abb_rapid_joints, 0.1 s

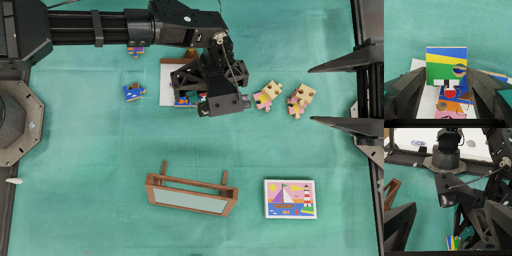R joints 1 -53 71 0 -15 -10, -3 -177 269, -2 100 -5, 99 3 16, 65. L joints 14 34 -13 -19 74 96, 48 -23 55, -31 0 -95, -22 97 7, 37. Camera -133 8 664, 19 1 -98, 1 -100 0
T_ROB_R: MoveAbsJ [1.1,-53.4,71.0,0.2,-14.9,-9.5], vmax, fine, tool0;
T_ROB_R: g_MoveTo 64.6;
T_ROB_L: MoveAbsJ [13.9,33.9,-13.0,-18.6,74.0,96.0], vmax, fine, tool0;
T_ROB_L: g_MoveTo 36.9;

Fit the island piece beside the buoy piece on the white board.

T_ROB_L: MoveAbsJ [15.2,37.2,-20.6,-20.8,79.0,103.2], vmax, fine, tool0;
T_ROB_L: g_MoveTo 25.5;
